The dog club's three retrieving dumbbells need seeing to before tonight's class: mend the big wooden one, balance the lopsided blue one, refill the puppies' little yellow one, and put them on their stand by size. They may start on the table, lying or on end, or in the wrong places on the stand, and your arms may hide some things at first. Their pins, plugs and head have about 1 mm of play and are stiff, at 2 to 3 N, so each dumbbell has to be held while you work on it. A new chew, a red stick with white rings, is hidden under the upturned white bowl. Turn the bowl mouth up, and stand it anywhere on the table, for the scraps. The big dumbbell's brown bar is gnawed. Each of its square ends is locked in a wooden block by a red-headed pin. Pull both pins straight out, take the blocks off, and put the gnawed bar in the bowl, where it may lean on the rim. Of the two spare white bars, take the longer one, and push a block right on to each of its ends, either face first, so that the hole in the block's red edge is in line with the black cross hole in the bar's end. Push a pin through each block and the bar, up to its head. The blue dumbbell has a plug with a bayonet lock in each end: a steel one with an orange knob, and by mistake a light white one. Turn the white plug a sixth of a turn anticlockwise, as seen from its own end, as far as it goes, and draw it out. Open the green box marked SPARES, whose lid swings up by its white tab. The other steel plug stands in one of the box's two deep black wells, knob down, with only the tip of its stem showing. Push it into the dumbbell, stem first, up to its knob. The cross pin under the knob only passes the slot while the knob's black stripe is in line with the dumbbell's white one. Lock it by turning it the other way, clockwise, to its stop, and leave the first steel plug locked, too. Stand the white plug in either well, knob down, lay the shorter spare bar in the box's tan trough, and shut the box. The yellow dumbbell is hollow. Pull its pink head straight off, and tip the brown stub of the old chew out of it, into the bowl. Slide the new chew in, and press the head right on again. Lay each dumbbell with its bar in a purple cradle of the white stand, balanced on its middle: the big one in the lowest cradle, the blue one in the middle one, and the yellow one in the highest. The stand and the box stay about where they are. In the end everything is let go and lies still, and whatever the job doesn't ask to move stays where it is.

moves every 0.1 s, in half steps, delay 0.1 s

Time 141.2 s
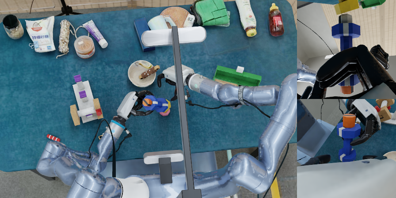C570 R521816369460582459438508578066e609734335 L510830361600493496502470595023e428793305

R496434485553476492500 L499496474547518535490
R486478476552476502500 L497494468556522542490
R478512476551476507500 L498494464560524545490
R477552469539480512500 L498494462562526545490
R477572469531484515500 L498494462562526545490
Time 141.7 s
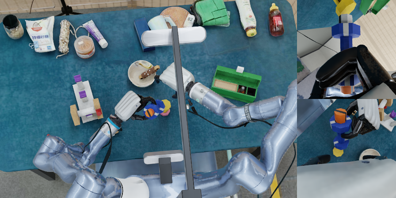C570 R519812367465593496424474559066e614742332 L509829353592536486536436568023e427788309

R482574476521488514500 L498492464560526545490
R484564480515492512500 L498492462558524544490
R491536487508496505500 L496494463560524545490
R495514491 L496498463557526546490
R494498497 L494502479557524546490
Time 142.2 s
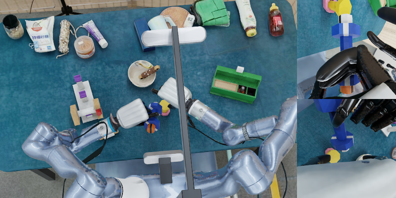C570 R517824364458591505423462551066e618766328 L508828345566575501574435518023e423773316

R494498497 L493508493557524546490
R494498495 L491516507559524547490
R494498495 L491518513559524547490
R494498495 L490518517557524546490
R494498495 L492518519559524547490
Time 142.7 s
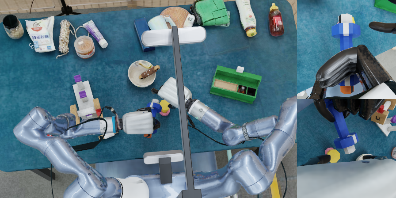C570 R517824364458591505423462552066e618766328 L506831346535587536593473474023e423756321

R494498495 L492518521559524547490
R494498495 L490518519559522547490
R494498497 L490518521559522547490
R496498498 L490520519557522546490
L490516519550518540490
